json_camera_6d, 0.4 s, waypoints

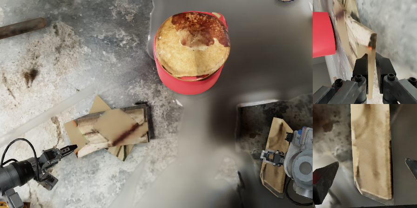R 352 156 1137, 5 6 100, 97 25 -6, 92. L -240 129 1187, 74 -33 58, -41 47 78, 10. Camera 1199, 0 -26 -97
{"right": {"position": [0.352, 0.156, 1.137], "rotation": [0.257, -0.965, 0.042, 0.965, 0.254, -0.063], "gripper": 0.092}, "left": {"position": [-0.240, 0.129, 1.187], "rotation": [0.536, 0.817, -0.211, -0.407, 0.470, 0.783], "gripper": 0.010}}

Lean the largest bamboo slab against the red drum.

{"right": {"position": [0.352, 0.156, 1.137], "rotation": [0.257, -0.966, 0.041, 0.965, 0.254, -0.064], "gripper": 0.094}, "left": {"position": [-0.233, 0.116, 1.143], "rotation": [0.540, 0.814, -0.216, -0.377, 0.463, 0.802], "gripper": 0.000}}
